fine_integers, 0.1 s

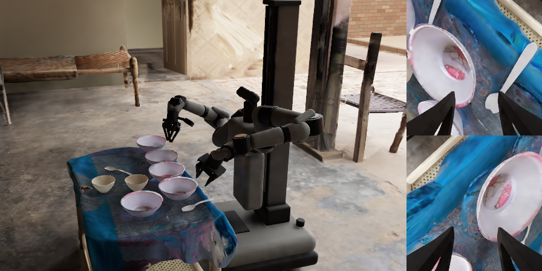R 348 -233 95, 25 43 -87, 46 74 50, 45. L 330 252 97, 32 -38 -87, -55 67 -50, 45. Base. Camera 788 1734 846, -28 -90 -34, -95 30 0
34786,-23312,9455,7946,28035,7530,4524,33015,25199,9652,-9767,27042,-7189,4480,0,0,0

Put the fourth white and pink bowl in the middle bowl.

35039,-23129,9482,7934,27925,7690,4474,33006,25203,9623,-9759,27050,-7159,4473,-21,-7,0
